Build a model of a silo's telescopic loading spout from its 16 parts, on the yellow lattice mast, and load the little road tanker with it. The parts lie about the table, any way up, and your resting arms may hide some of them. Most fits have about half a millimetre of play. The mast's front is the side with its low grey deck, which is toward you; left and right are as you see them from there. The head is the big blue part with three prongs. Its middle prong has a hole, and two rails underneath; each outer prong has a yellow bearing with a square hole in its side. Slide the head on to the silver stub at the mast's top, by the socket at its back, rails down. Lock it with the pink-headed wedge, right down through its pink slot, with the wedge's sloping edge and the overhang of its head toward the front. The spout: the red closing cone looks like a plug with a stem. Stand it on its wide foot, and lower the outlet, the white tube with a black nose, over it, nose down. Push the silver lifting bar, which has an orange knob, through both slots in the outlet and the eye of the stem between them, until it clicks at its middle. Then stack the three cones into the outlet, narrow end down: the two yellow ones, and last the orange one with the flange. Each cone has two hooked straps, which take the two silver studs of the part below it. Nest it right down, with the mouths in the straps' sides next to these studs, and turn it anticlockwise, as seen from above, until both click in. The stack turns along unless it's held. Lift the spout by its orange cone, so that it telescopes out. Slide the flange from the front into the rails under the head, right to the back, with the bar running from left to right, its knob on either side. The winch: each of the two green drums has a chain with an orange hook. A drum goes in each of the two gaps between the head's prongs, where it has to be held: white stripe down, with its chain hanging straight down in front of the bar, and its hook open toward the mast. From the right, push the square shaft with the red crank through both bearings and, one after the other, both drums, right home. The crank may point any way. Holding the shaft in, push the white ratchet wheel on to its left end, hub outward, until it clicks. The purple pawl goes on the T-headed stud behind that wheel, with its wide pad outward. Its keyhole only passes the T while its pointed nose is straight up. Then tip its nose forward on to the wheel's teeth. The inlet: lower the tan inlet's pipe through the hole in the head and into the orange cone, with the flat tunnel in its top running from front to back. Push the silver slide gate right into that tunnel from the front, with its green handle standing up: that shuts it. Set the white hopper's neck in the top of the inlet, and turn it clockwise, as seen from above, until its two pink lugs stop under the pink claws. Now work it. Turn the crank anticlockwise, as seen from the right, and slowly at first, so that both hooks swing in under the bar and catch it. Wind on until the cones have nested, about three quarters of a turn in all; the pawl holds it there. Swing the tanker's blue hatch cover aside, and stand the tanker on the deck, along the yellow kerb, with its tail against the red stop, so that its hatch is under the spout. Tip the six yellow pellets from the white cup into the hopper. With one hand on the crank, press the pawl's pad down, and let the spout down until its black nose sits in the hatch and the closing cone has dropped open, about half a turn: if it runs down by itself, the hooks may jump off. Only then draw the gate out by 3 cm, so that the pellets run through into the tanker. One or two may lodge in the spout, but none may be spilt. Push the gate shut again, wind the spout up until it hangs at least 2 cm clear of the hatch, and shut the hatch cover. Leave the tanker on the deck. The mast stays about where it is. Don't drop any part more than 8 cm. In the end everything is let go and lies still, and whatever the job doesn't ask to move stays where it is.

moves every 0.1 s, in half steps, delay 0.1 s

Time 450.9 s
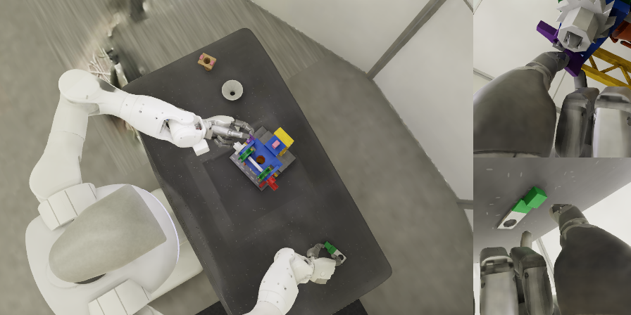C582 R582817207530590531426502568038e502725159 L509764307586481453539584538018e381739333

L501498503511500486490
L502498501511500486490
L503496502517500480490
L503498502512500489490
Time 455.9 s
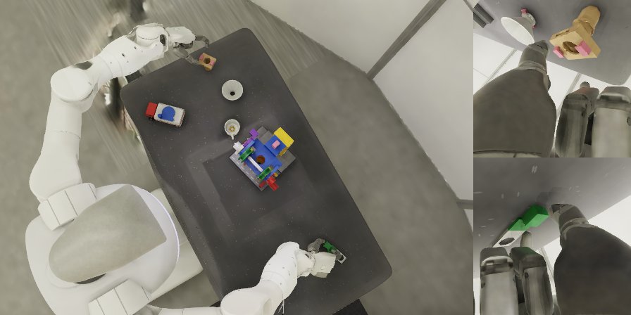C582 R585825211530590531426502568038e502727176 L462803398545587477546500589067e375737333

hold
hold
R500502500 L504508498
R502504501 L509516497
R501504503 L510518495
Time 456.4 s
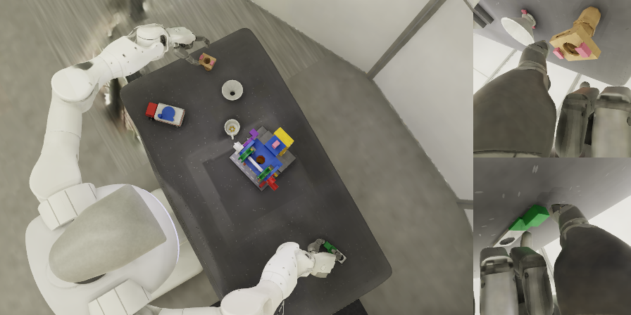C582 R585825211530590530426502568038e502728176 L463804397545586477546500589067e376737333

R501504503500502500500 L509516497
R500504500 L507516497
R500504500 L507512497
Re499496513 L507510497
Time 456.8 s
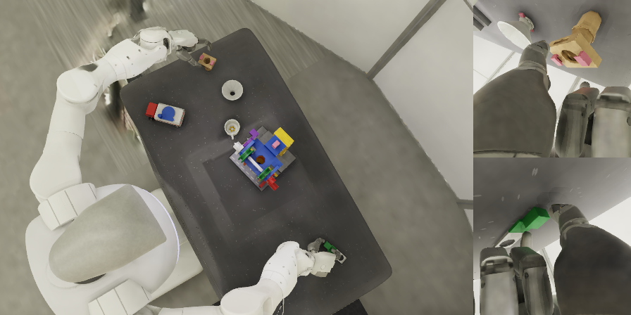C582 R585826211531590530427502568038e502728177 L465808397545586477546500589067e378739333

Re499496516 L507510497
R501500506 L505510496
L504508498
R499504502 L506508499
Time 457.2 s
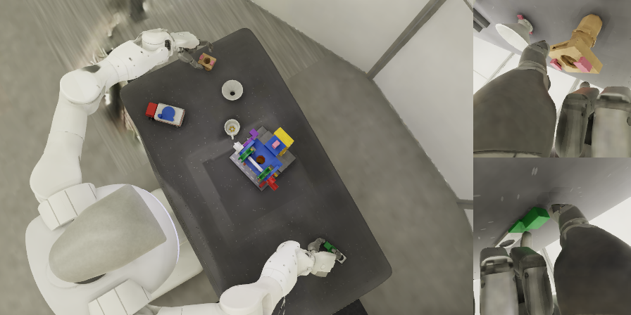C582 R585826211531590530427502568038e502728179 L466810396545586477546500589067e380740333

L506508499
L504508498
R502502501 L503506499
L504506498
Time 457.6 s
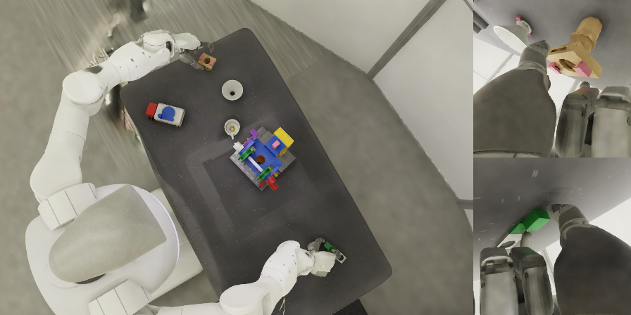C582 R585827211531590530427502568038e502728179 L466811396545586477546500589067e381741332

L504506498
Re499496513 L503504499
R499502502e497498515 L503504499498502499491
R502502504 L503506499498502499491
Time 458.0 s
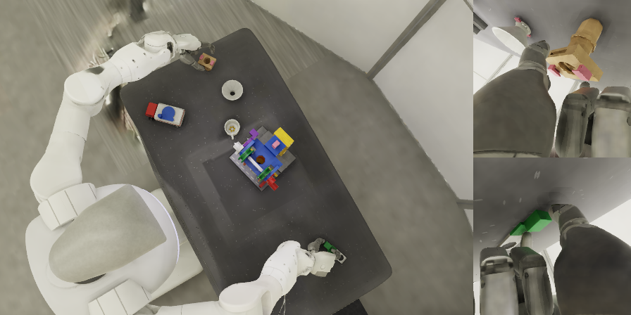C582 R585827211531590530427502569038e502729180 L467812396545586477546500589066e382742332

L504508498
R500504500 L504506498
R501504503 L504506498
L503504499
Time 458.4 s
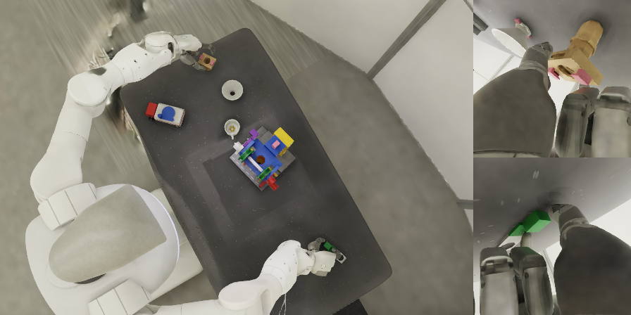C582 R586828212531590530427502568038e502729181 L468814395545586476547500588061e383743332

R500500500502500501461 L503502499500500500460
R498500499502500501461 L501500498500500500460
R498502499500500500481 L500500500500500500460
R500502500500500500481 L499500502500500500460
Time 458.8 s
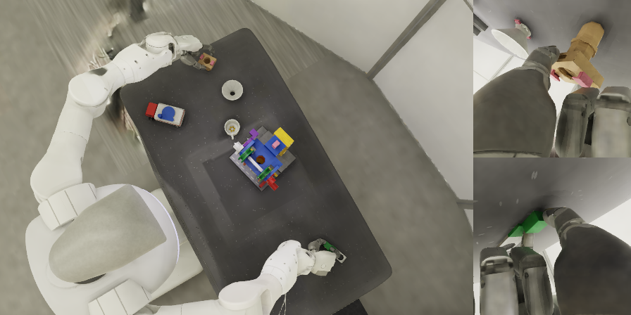C582 R586828212531590531427501568023e502729181 L468814395545586476547501588044e384743332

R500500500500500500481 L500500500500500500460
hold
hold
hold
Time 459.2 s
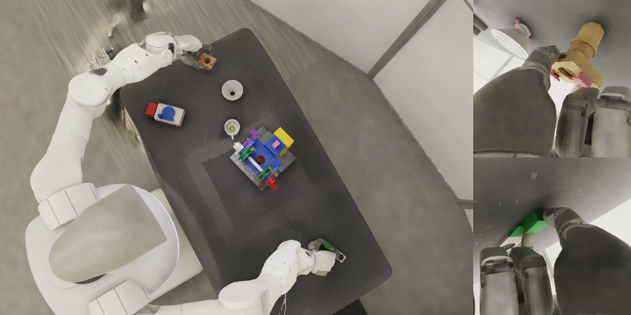C582 R586828212531590531427501568023e502728180 L468814395545586476547501588044e384742332

hold
R500472500 L506474499
R498442499 L510446495
R477426509502480501490 L542438479499504494490
R449426517503460502490 L572444463498506489490
R439424517504454500490 L586446451496508488490
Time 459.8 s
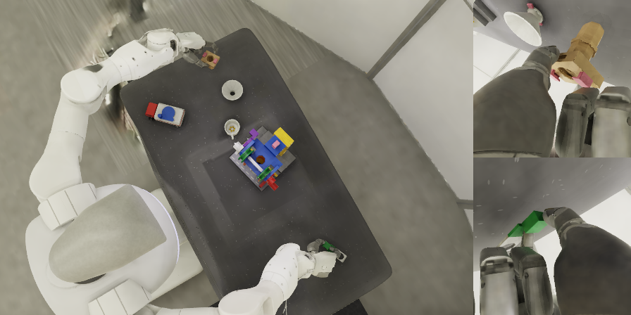C582 R581817214526590534420500560023e502717176 L474804392546585474548500588044e382738333

R438424519504454500490 L584442452496508488490
R436426521505452503490 L581440448497508491490
R436426521506450502490 L577440447497508491490
R436426521504452500490 L575436444497508491490
